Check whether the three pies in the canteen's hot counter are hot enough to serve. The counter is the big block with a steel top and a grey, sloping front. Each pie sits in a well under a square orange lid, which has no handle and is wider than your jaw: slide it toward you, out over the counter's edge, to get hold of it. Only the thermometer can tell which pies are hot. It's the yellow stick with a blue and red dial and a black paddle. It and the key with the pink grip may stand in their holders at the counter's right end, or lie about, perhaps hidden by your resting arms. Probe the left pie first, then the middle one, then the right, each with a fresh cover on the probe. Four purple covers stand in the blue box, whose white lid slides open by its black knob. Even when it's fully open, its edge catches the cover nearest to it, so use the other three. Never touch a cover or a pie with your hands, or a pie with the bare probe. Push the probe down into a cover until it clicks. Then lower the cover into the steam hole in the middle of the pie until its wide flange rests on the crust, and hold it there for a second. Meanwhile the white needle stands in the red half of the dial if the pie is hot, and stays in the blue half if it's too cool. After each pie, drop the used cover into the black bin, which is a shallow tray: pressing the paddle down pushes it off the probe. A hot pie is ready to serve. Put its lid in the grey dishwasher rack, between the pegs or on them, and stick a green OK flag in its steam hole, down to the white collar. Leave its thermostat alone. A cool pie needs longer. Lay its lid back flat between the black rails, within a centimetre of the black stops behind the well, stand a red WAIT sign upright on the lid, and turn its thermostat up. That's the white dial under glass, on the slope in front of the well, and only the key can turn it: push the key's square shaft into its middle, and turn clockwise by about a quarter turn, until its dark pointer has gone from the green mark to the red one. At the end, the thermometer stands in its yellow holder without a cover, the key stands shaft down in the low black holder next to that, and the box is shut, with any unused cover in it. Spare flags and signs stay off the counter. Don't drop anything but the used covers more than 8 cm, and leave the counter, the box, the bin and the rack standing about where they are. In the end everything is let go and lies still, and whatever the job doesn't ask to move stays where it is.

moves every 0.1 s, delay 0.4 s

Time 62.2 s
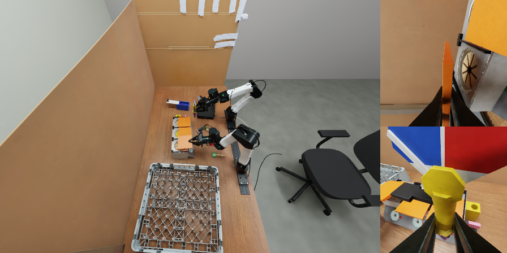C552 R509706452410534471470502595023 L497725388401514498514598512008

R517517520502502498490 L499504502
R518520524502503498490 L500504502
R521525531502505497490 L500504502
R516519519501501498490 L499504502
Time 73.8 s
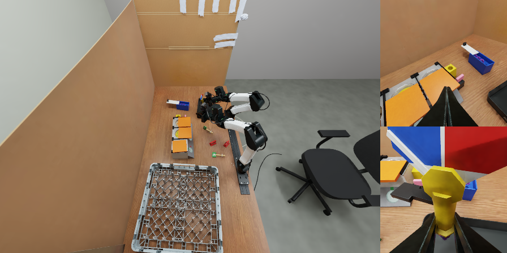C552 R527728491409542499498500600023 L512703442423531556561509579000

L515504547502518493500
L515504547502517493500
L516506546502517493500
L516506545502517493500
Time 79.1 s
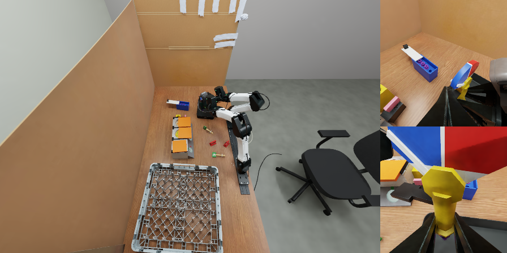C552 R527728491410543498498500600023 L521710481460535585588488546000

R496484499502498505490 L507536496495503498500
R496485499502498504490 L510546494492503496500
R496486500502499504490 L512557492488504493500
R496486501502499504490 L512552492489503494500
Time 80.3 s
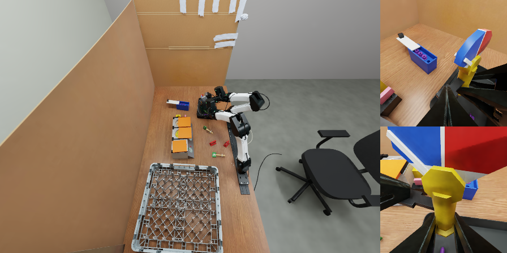C552 R527729491410543498498500600023 L522719480462539584588488545000

R498495502 L497460496504501502500
R490488507502502503490 L501475487501501501500
R482480512503503505490 L504486479499501500500
R471479518503507506490 L504490471498500501500
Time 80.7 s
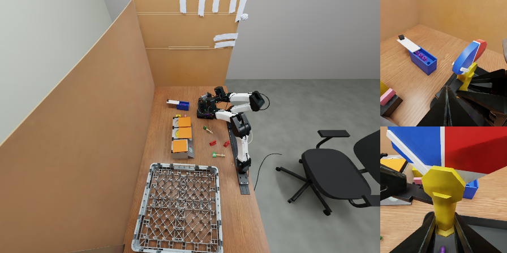C552 R527729491410543498498500600023 L522715481462538584588488545000

R462479521502509507490 L502494466496498502500
R467483520500510505490 L499497469496497503500
R467486522499512504490 L498499473495496505540
R463483524500513506490 L498504475493495507540
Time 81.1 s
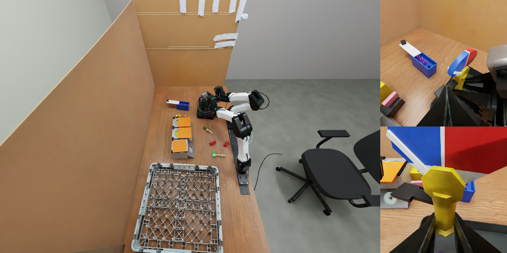C552 R523727493408540501499497600023 L524710478462538585588488545000

R458480526501514507490 L498507475492495508532
R469484522500512505490 L499506479493496507509
R469484522500513505490 L497506476493495508505
R464481524501513507490 L496507474491494510500
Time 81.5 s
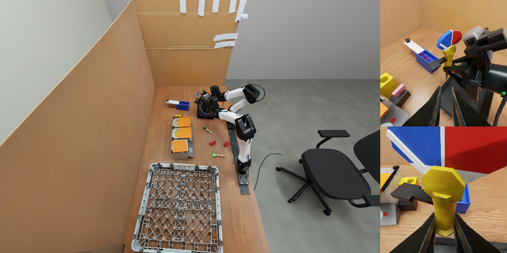C552 R512725498407536507507497600023 L524709472459539582587491548038

R457479526501514508490 L496508471490493511500
R469483521501512506490 L497504477492494510500
R469484521501512507490 L497505474491494511500
R465483522501513508490 L496507470490492512500
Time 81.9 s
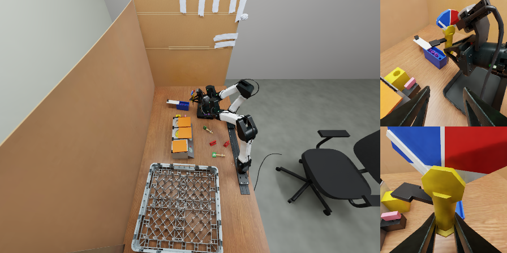C552 R502724504407533516516498599023 L523712467452542577585500553047

R464483521501512507490 L496508470490492512500
R471492518500511506490 L494509466488491514500
R476498516501510507490 L493511462486490516500
R486512510500508503490 L492513457484488517500
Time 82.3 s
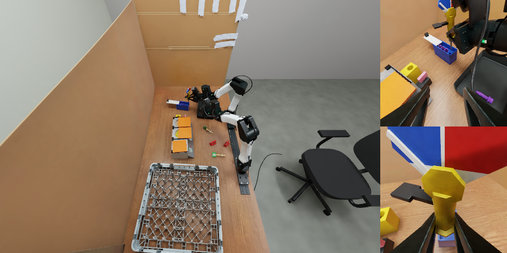C552 R491722509407528525525498597023 L522715461443543570581512558047

R496523504499505500490 L492514456483487517500
R499513502499504500490 L492514454482487518500
R500508500 L492514454482486518500
R500503500 L492520453480486517500
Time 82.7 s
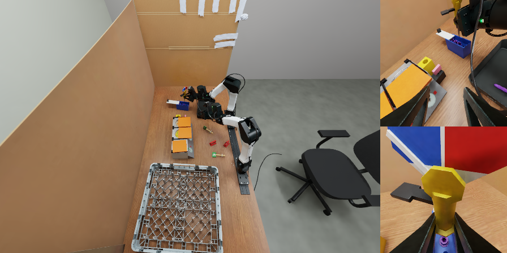C552 R484725513409526532533499594023 L520718452431541560572529563047

R500502499 L492526454478486516500
R500503499 L495522464481490511500
R499503499 L495524464480490510500
R499503499 L496525462480490511500
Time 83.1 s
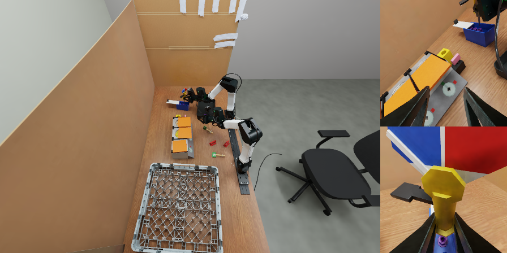C552 R484728514409526533534499594023 L518722442418535545557549566047

R499503499 L495529457478488513500
R499502499 L495532453476487513500
R499502499 L494532452475486513500
L495530454475486511500
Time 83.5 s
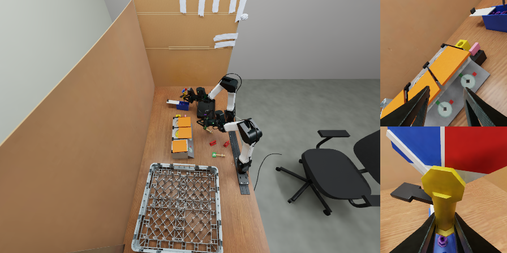C552 R484728514409526533534499594023 L515724433409526533542563565047

L496526462477489507500
L494524466479490505500
L492521470483491504500
L492522472484492502500
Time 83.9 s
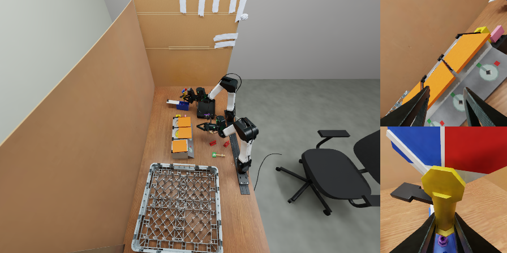C552 R484728514410526534535499594023 L514728424403513519522576561047

L495520476485494500500
L495515482489496500500
L493513487492497499500
L492513490494498499500
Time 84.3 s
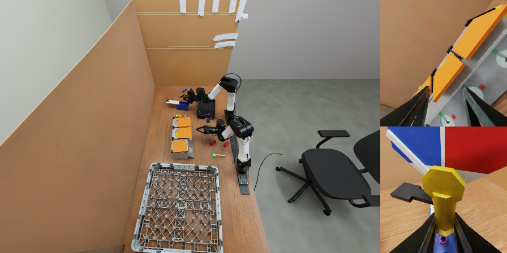C552 R484728514410526535536499593023 L512732418401507511512583554047

L490510493495498499500
L489507496497499500500
L491504497
L494505496
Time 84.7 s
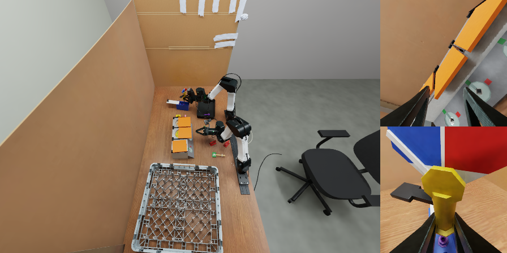C552 R484728514410526535536499593023 L511733416401506508509586550047

L496505496497500499500
L496505496497500499500
L496505496497500499500
L496505496497500499500
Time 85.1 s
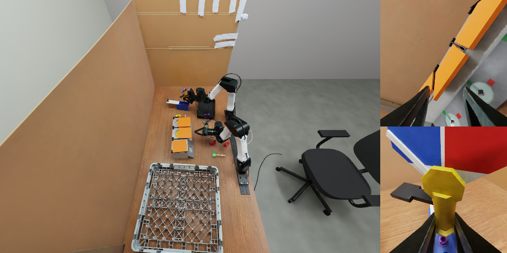C552 R484728514410526535536499593023 L509734416400506506508586550047

L496505496497500499500
L497505497
L499505499
L500504500
L500503499
hold
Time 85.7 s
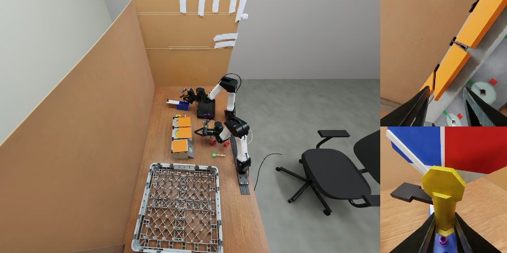C552 R484728514410526535536499593023 L508734415400506506508587549047

hold
hold
hold
hold
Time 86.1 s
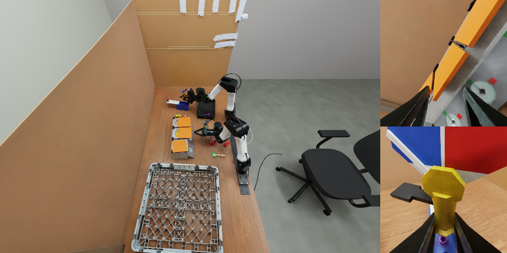C552 R484728514410526535536500593023 L508735415400506506509587548047

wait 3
R499502498500499500490
R498504496499497499490
R498506495498497498490
R498505496499497499490
R497506497
R497507497
R498506498499498499490
R499505497
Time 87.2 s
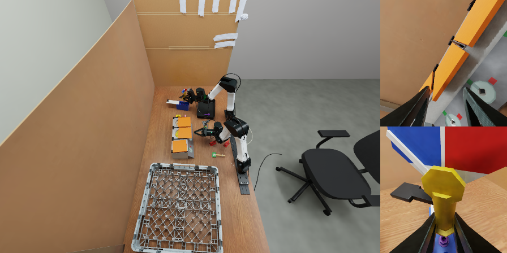C552 R484729514410526534536500593023 L508735415400506506509587548047

R499505498
R499506498499498499490
R499507498498498498490
R499507498
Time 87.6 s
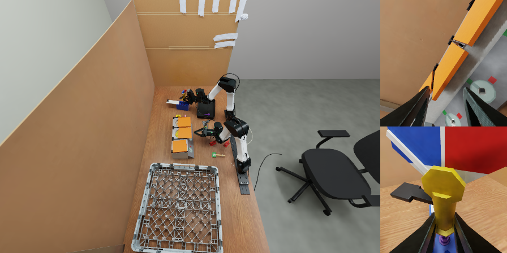C552 R483732514410528534535500594023 L508735415400507506509587548047

R499508498
R499509499
R498507499499499499490
R498506499
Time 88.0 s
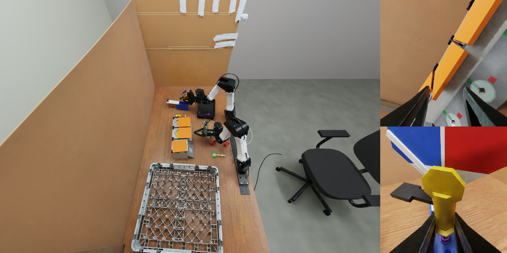C552 R483733513410529533534500594023 L508735415400507506509587548047

R498506499
R498506499
R497506500
R498506499
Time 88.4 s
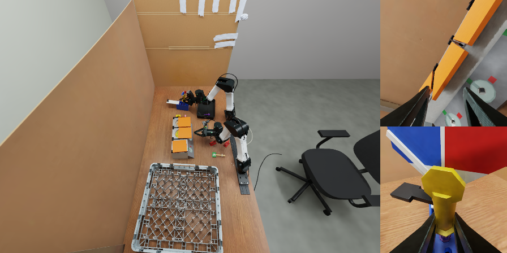C552 R483736513411531533534500594023 L508735415400507506509587548047

R498506499
R498505499
R498508499499499499490
R499510499
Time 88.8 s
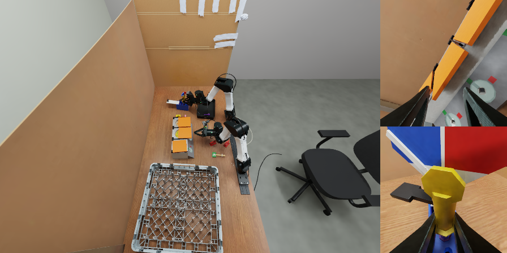C552 R483739513411531533534500594023 L508735415400507506509587548047

R499509499
R500507499499499498490
R501509498499499497490
R502510498498499497490
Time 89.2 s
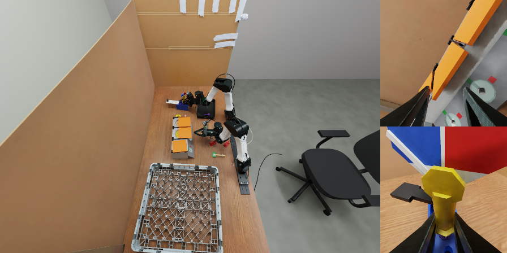C552 R483741514411531533534500594023 L508735415400507506509587548047

R503512497498499496490
R504514497498499496490
R505515496498499495490
R506518496497499494490
